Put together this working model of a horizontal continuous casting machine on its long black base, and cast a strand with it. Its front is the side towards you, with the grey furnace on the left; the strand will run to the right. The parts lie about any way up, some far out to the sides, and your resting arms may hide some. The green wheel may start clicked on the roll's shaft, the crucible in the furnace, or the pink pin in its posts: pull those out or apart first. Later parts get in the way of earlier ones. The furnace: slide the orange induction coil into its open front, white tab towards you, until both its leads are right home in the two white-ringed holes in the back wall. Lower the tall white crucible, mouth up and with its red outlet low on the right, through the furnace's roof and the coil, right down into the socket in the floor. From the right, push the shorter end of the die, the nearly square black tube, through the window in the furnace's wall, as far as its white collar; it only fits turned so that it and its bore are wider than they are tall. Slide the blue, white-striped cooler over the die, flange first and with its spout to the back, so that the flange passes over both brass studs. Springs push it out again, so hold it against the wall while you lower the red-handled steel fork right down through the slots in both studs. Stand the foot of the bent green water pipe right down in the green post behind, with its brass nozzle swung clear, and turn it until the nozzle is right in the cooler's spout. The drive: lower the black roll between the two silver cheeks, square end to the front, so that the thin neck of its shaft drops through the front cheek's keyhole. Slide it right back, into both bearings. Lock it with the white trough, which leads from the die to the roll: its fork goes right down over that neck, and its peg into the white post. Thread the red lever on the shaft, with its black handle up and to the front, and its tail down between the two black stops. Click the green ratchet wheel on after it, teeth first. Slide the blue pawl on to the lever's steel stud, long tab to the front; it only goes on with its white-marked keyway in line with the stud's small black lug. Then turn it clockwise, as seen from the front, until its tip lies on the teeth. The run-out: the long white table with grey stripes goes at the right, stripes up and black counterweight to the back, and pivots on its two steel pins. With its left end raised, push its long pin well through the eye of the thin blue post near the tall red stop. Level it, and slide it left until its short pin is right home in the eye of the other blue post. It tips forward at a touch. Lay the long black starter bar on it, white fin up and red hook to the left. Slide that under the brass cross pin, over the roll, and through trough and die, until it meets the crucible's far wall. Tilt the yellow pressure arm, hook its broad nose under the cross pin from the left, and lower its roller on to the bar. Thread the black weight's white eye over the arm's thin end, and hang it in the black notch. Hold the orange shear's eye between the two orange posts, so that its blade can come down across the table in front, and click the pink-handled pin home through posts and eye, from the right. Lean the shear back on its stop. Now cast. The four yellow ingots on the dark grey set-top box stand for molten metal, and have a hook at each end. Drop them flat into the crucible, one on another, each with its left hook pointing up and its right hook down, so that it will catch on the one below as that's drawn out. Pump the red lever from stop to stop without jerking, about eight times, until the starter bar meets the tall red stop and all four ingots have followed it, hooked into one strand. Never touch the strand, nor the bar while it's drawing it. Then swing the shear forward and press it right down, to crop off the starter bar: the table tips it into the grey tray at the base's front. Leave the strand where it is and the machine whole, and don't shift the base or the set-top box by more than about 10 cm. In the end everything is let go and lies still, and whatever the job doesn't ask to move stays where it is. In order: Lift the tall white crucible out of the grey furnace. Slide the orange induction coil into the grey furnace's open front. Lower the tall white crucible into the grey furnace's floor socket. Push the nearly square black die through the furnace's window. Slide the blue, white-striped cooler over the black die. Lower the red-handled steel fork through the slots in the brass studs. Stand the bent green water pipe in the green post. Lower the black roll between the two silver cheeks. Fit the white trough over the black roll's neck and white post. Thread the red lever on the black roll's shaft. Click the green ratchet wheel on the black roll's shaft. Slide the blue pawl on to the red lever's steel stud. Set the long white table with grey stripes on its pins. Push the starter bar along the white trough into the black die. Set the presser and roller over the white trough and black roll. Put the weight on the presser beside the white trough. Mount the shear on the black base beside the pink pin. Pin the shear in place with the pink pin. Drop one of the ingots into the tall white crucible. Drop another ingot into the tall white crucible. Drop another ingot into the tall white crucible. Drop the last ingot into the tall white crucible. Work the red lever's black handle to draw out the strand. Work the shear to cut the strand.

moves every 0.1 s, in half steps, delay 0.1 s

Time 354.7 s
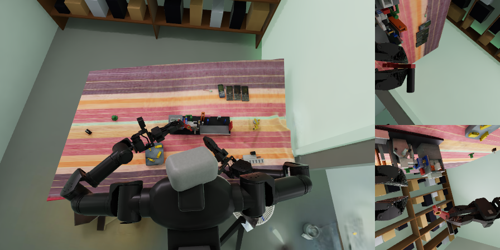C572 R519773317434496575521403514020e622715252 L487741331587510547541432439009e374716238

R512514496489500498500 L509498498505508506492
R514520495485500497500 L512502496506510511492
R519522495482502496500 L513498498510512513492
R516518495482502496500 L513498498510512513492
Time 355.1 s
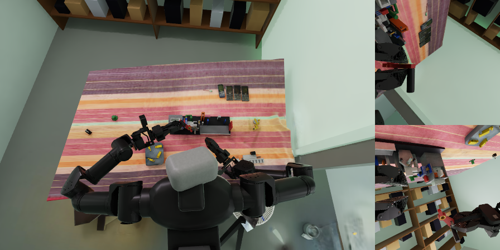C572 R522777315434505575519405524020e623712251 L489741331590514542541438433009e374716241

R510510497490500497500 L510500500505506506492
R510510497490500497500 L512498499505508506492
R516518498485502497500 L514502495506510511492
R519520498483502498500 L513498498508512514492
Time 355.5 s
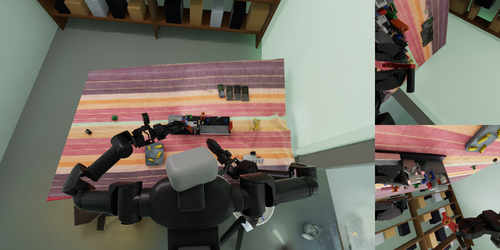C572 R524781314435515575517407533020e625709250 L491742330591518537540443428009e375717244

R518520497483502498500 L515498496508512514492
R511510502490500497500 L510496500505508506492
R510508500490500497500 L513498498505508506492
R514516499486502498500 L518504494508510511492
